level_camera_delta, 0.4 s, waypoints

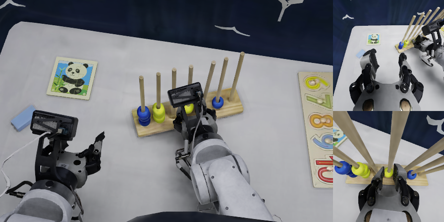R 50 941 433, -22 45 87, 96 -7 27, 24. L -158 786 295, 16 47 87, 98 0 -18, 58. Camera 988, 0 92 40, 100 0 0

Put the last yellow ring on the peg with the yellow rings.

R497354507500500500493 L500500500500500500499
